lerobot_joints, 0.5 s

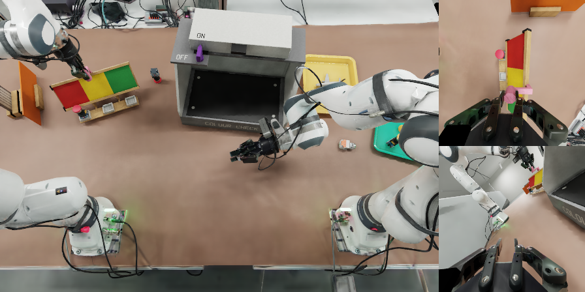R joints 43 15 3 -148 119 114 -128, 205 -30 132, -23 94 -27, 79 2 -62, 30. L joints 14 0 -10 -126 -1 127 -107, 528 565 228, -2 -1 -100, 93 36 -3, 26. Camera -88 16 1042, 35 1 -94, 0 -100 -1
{"right_j1.pos": 43.2, "right_j2.pos": 15.5, "right_j3.pos": 3.1, "right_j4.pos": -148.1, "right_j5.pos": 118.9, "right_j6.pos": 113.6, "right_j7.pos": -127.5, "right_grip.pos": 36, "left_j1.pos": 13.8, "left_j2.pos": -0.5, "left_j3.pos": -10.2, "left_j4.pos": -126.5, "left_j5.pos": -1.3, "left_j6.pos": 127.4, "left_j7.pos": -107.0, "left_grip.pos": 31}

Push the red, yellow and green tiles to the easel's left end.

{"right_j1.pos": 43.2, "right_j2.pos": 15.5, "right_j3.pos": 3.1, "right_j4.pos": -148.1, "right_j5.pos": 118.9, "right_j6.pos": 113.7, "right_j7.pos": -127.5, "right_grip.pos": 36, "left_j1.pos": 13.9, "left_j2.pos": 0.8, "left_j3.pos": -10.1, "left_j4.pos": -128.2, "left_j5.pos": -1.1, "left_j6.pos": 130.7, "left_j7.pos": -106.4, "left_grip.pos": 0}
